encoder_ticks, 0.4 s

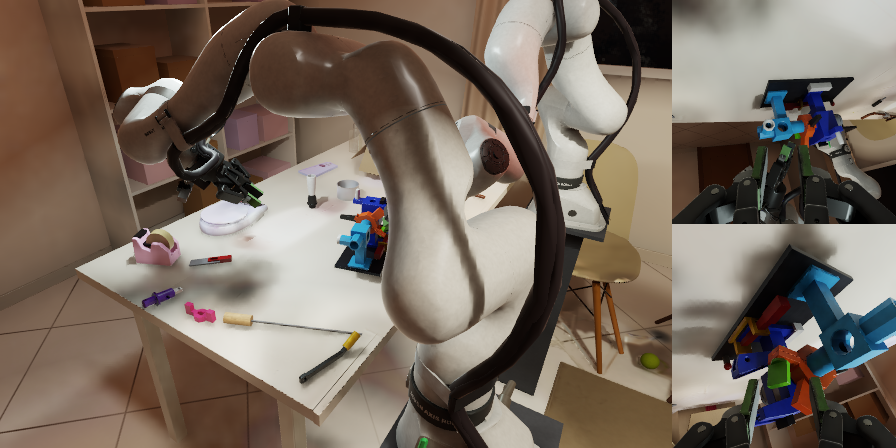R joints 54 31 25 -108 -63 111 -20, 298 66 131, 67 -23 -71, 58 76 30, 43. L joints -17 39 15 -78 -41 81 -20, 574 269 210, -52 -50 -69, 52 -83 22, 26. Camera -104 936 642, 49 -73 -48, -83 -55 -1
2667,2397,2328,825,1331,3309,1825,43,1858,2494,2220,1161,1581,2966,1819,26

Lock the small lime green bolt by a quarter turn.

2659,2342,2331,716,1229,3373,1771,42,1880,2514,2212,1189,1556,2953,1843,26
